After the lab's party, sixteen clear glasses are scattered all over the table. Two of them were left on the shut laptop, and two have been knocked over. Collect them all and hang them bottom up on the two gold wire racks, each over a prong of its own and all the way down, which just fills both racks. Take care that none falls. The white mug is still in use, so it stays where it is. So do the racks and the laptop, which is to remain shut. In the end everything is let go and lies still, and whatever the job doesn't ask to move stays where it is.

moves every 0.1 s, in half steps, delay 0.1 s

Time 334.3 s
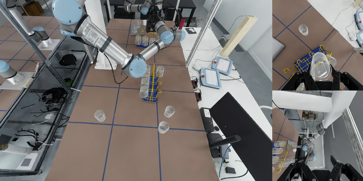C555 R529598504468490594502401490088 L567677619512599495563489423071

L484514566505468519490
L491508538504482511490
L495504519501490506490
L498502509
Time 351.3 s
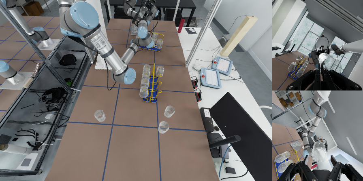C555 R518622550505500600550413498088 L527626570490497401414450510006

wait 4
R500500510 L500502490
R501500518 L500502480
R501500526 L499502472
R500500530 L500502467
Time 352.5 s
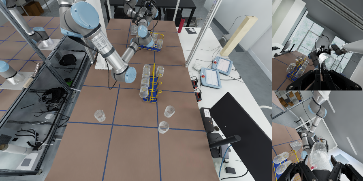C555 R518622554505500600550413498088 L526626565489497401414450511006

R499500504502500501493 L502502497
R498500503502500501493
R499500502502500501460
R498500499500500500460
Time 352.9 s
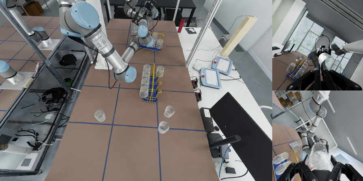C555 R518622555505500600550413497085 L527626564489497401414450510006

R498500499500500500460 L502500501500500500540
R500500497500500500460 L500500500500500500540
R499492489500500500469 L500492510500500500540
R499484479500500500469 L501484518500500500540
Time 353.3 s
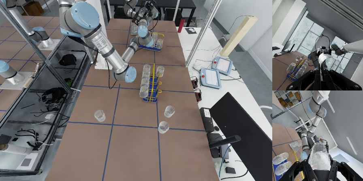C555 R518622555505500600550413497072 L527626564490497401414450510011

R499478472500500500469 L501476528500500500540
R501472466 L500470536500500500540
R501470463 L501470538500500500540
R500474467 L500474533500500500540
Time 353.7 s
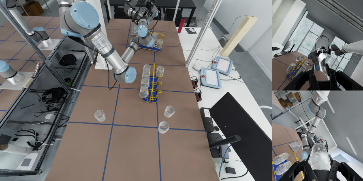C555 R518619552505500600550413497072 L527624566489497401414450511049

R501482476 L501482526500500500536
R502488484 L501488516500500500523
R503494490 L500494510500500500508
R502496494 L500498507
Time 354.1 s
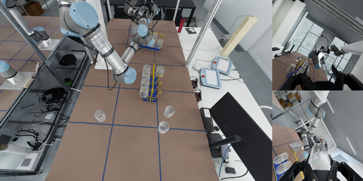C555 R518617549505500600550413497072 L527621569489497401414450511086

R502498497 L499500504
L499500504
hold
R504502498497502500490
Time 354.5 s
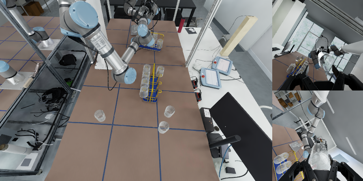C555 R518617549505500600550413497072 L527621570489497401414450511088

R513510500494504505490
R527522498490508510490
R544536496484512518490
R562552492478518526490
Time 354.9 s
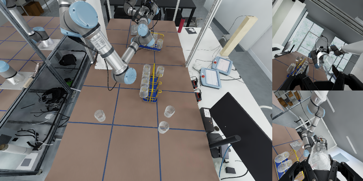C555 R519617548506501600551414498072 L527621570489497401414450511088

R579570485472524534490
R597586476466530542490
R611600464459536550490
R623614448457542556490
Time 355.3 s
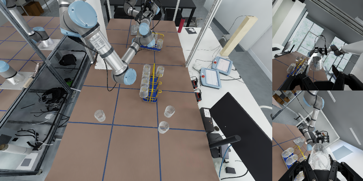C555 R528625547515514598562422502072 L527621570489497401414450511088

R632626430454548560490
R635636409452556566490
R635644389451562571490
R632650367451568573490
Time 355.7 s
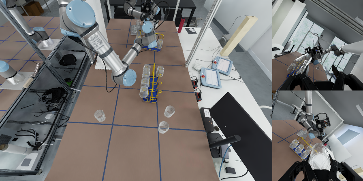C555 R542637541525534591577437503072 L527621570489497401414450511088

R625650347453574575490
R615648326454580576490
R600644310456584577490
R584638295457588576490
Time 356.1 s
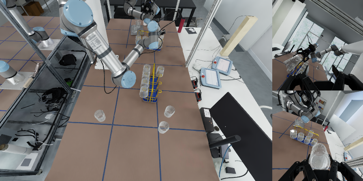C555 R559658522534563569593466485072 L527621570489497401414450511088

R567630284460592575490
R549618278461594571490
R532606275463594568490
R515594277466594564490
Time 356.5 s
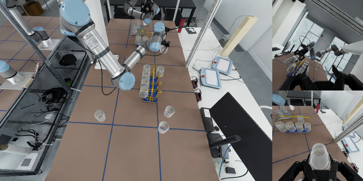C555 R568672500533582547590487459072 L527621570489497401414450511088

R499582285467592560490
R486568295470590555490
R475556309471584551490
R467546326475578546490
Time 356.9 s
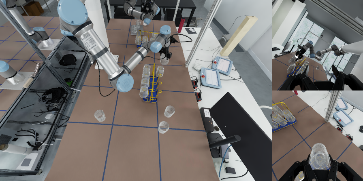C555 R570684471521596520566501425072 L527621570489497401414450511088

R462536345477572540490
R461528367480564535490
R462520388484554528490
R469514413486544522490
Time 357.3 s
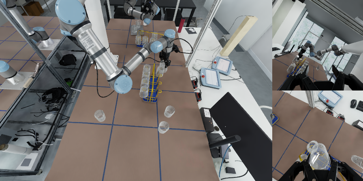C555 R566688451508600506540502408072 L527621570489497401414450511088

R475510438491530516490
R484506462494520511490
R490504480496510505490
R494502491498506503490
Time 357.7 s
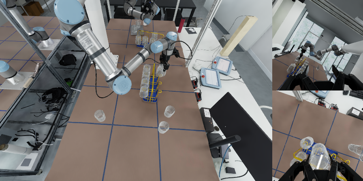C555 R562690443501600500526500403072 L527621570489497401414450511088

R498502496
hold
hold
hold
